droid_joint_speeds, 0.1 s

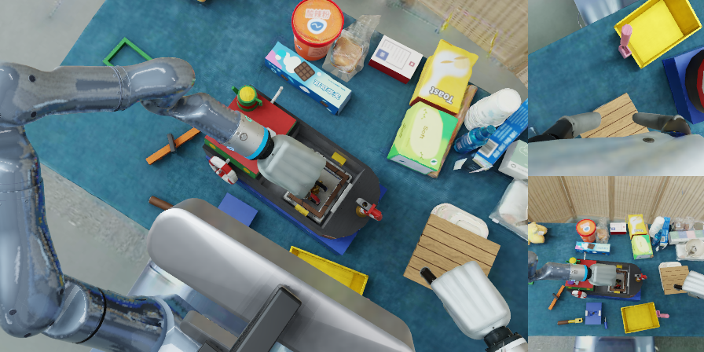R joints 62 -41 -32 -85 -116 79 20, 342 -278 241, -16 6 -98, 35 94 0, 36, tips -15 100 119, -28 132 136, -31 81 85, -49 78 81, -63 79 64. L joints -84 -50 -6 -92 144 36 -46, 357 68 225, -22 13 -97, 3 -99 -14, 28, tips 17 98 119, 36 124 135, 29 80 71, 47 78 67, 63 84 55. Camera 216 14 1083, 14 10 -99, 58 -82 0

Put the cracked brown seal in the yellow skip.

[0.00, 0.00, 0.00, 0.00, 0.00, 0.00, 0.00, 0.58, 0.000, 0.000, 0.000, 0.000, 0.000, 0.000, 0.000, 0.000, 0.000, 0.000, 0.000, 0.000, 0.000, 0.000, 0.000, -0.10, -0.58, 0.12, 0.68, 0.08, 0.14, -0.12, 0.64, 0.000, 0.000, 0.000, 0.000, 0.000, 0.000, 0.000, 0.000, 0.000, 0.000, 0.000, 0.000, 0.000, 0.000, 0.000]
